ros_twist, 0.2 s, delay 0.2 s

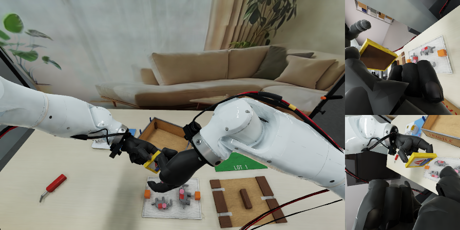R 306 25 292, 51 32 -80, 62 -78 8, 81, tips -39 -101 204, -35 -202 198, -20 -127 109, -5 -129 101, 11 -125 93. L 330 63 222, -78 -61 9, 18 -37 -91, 70, tips -47 88 193, -42 172 193, -33 122 110, -15 126 104, -3 128 97. Camera 82 -11 704, 72 1 -70, 0 -100 -1

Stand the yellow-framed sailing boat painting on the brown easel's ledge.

right_twist: {linear: {x: 0.000, y: 0.013, z: -0.013}, angular: {x: -0.09, y: -0.11, z: 0.08}}
right_gripper: {position: 0.084}
right_thumb: {thumb_x: 0.000, thumb_y: 0.000, thumb_z: 0.000}
right_index: {index_x: 0.000, index_y: 0.000, index_z: 0.000}
right_middle: {middle_x: 0.000, middle_y: 0.000, middle_z: 0.000}
right_ring: {ring_x: 0.000, ring_y: 0.000, ring_z: 0.000}
right_little: {little_x: 0.000, little_y: 0.000, little_z: 0.000}
left_twist: {linear: {x: -0.012, y: -0.001, z: -0.006}, angular: {x: -0.04, y: 0.12, z: 0.02}}
left_gripper: {position: 0.057}
left_thumb: {thumb_x: 0.000, thumb_y: 0.000, thumb_z: 0.000}
left_index: {index_x: 0.000, index_y: 0.000, index_z: 0.000}
left_middle: {middle_x: 0.000, middle_y: 0.000, middle_z: 0.000}
left_ring: {ring_x: 0.000, ring_y: 0.000, ring_z: 0.000}
left_little: {little_x: 0.000, little_y: 0.000, little_z: 0.000}
